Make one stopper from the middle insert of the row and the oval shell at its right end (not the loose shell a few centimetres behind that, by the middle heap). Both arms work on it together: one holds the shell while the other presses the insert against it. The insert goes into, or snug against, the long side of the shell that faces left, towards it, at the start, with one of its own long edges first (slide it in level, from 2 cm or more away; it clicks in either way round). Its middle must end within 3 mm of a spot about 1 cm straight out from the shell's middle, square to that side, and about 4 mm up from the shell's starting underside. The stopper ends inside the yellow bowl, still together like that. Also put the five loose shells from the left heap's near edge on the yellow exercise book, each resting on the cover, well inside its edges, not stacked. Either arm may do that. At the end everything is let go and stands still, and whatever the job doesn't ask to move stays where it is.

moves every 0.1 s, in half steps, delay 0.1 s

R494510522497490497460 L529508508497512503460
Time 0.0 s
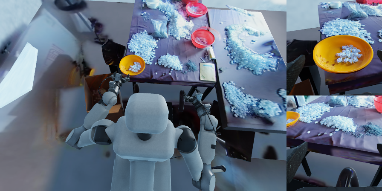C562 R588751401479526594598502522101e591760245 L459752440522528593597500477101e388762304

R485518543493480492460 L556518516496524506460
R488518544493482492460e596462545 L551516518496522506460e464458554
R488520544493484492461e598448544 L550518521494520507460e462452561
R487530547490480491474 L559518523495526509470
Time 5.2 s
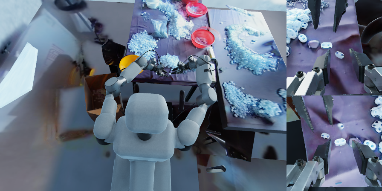C562 R567786466435574518528502596034e603723363 L557790460579561501501501400029e447729385

L508524503
L510526498
L506524498
L498516501
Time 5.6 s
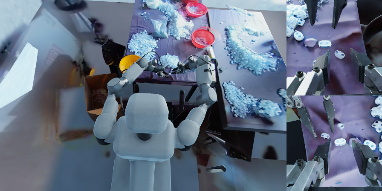C562 R567786466435574518528502596034e603723363 L559794460579561501501501400029e450730384

L497510499
L497510499498498501471
L497510499498498501471
L497510499498500501483
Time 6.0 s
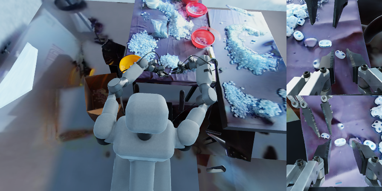C562 R567786466435574518528502596034e603723363 L559794460579561501501501400016e451730384

L497510497498500501487
L497508499498498501487
L497508499499500503487
L497502499498484501490
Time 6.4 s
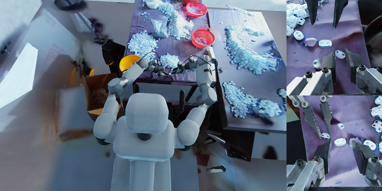C562 R567786466435574518528502596034e603723363 L559794460579561501501500400014e450731384

L497496499500468500490
L500496485499466498490
L508498482499468498490
L511498480499468498490e461532479
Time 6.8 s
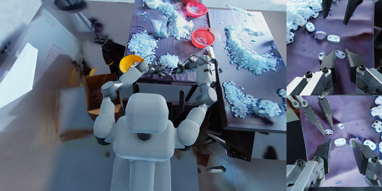C562 R567786466435574518528502596034e603723363 L558794462576562520525501403014e439736381

L511498480499466498490e472530479
L509498481499468498490
L512498482497468497490
L509498485497466497490
